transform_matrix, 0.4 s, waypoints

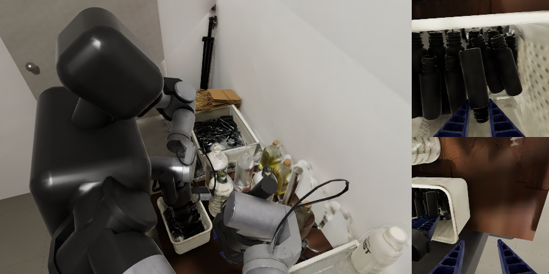R 216 -191 198, -6 30 -95, 0 -95 -30, 39. L 155 -25 76, 5 -5 -100, -2 -100 5, 23. Camera 65 -454 906, 28 66 -70, 92 -39 0
right matrix: 0.998 0.004 -0.057 0.216 0.021 -0.952 0.304 -0.191 -0.053 -0.305 -0.951 0.198; gripper: 0.039
left matrix: 0.998 -0.024 0.055 0.155 -0.021 -0.998 -0.052 -0.025 0.056 0.051 -0.997 0.076; gripper: 0.023

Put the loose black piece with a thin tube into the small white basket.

right matrix: 0.998 0.006 -0.058 0.216 0.023 -0.953 0.302 -0.191 -0.053 -0.303 -0.952 0.198; gripper: 0.040
left matrix: 0.998 -0.021 0.058 0.154 -0.018 -0.998 -0.052 -0.018 0.059 0.051 -0.997 0.073; gripper: 0.038
